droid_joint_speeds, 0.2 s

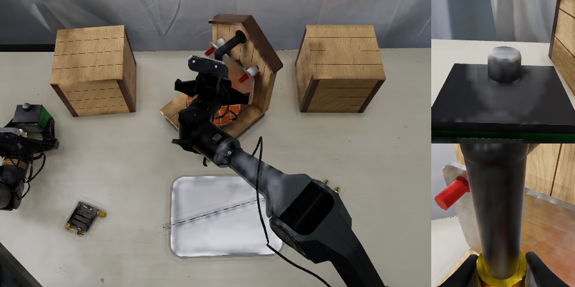R joints 46 136 -113 -65 56 92, 514 3 174, 87 -22 -44, -24 -97 0, 28. L joints 37 136 -58 40 -66 -12, 474 490 38, 98 0 -20, 0 -100 0, 87. Camera 4 6 852, 45 0 -89, 0 -100 -1

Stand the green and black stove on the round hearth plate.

[0.03, 0.01, -0.04, 0.01, 0.10, -0.03, 0.80, -0.01, -0.01, 0.00, -0.04, 0.02, -0.01, 0.20]
